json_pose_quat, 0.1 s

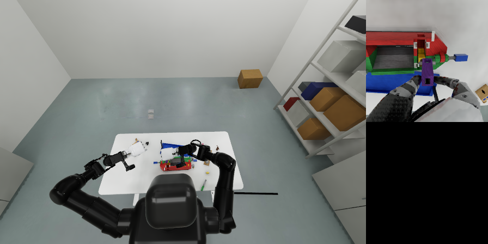R 387 47 163, 12 13 -98, -8 99 12, 16, tips -1 129 191, -1 167 211, -15 121 160, -37 126 155, -59 132 151. L 428 226 204, 31 -8 -95, 46 -86 23, 30, tips 6 104 200, 7 168 213, 18 115 159, 40 119 155, 62 123 151. Camera -51 -45 1141, 63 -3 -77, -3 -100 2
{"right": {"position": [0.387, 0.047, 0.163], "rotation": [0.061, -0.036, 0.995, 0.064], "gripper": 0.016, "thumb": [-0.001, 0.129, 0.191], "index": [-0.001, 0.167, 0.211], "middle": [-0.015, 0.121, 0.160], "ring": [-0.037, 0.126, 0.155], "little": [-0.059, 0.132, 0.151]}, "left": {"position": [0.428, 0.226, 0.204], "rotation": [0.082, 0.954, 0.253, 0.141], "gripper": 0.030, "thumb": [0.006, 0.104, 0.200], "index": [0.007, 0.168, 0.213], "middle": [0.018, 0.115, 0.159], "ring": [0.040, 0.119, 0.155], "little": [0.062, 0.123, 0.151]}}

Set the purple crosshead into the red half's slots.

{"right": {"position": [0.395, 0.060, 0.160], "rotation": [0.097, -0.082, 0.991, 0.053], "gripper": 0.000}, "left": {"position": [0.459, 0.284, 0.197], "rotation": [0.084, 0.911, 0.390, 0.102], "gripper": 0.035, "thumb": [0.006, 0.105, 0.200], "index": [0.007, 0.167, 0.213]}}
